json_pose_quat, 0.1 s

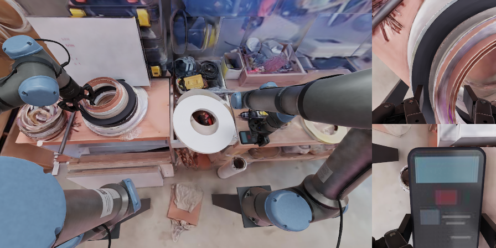R 341 -439 6, 0 -1 -100, 100 0 0, 80. L 456 410 214, 1 0 -100, 73 -68 1, 51. Camera 72 1 808, 42 -5 -91, -6 -100 3
{"right": {"position": [0.341, -0.439, 0.006], "rotation": [0.000, 0.706, 0.708, -0.003], "gripper": 0.080}, "left": {"position": [0.456, 0.410, 0.214], "rotation": [0.003, 0.918, 0.397, 0.002], "gripper": 0.051}}

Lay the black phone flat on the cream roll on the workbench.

{"right": {"position": [0.340, -0.439, 0.023], "rotation": [0.000, 0.706, 0.709, -0.003], "gripper": 0.040}, "left": {"position": [0.456, 0.410, 0.231]}}
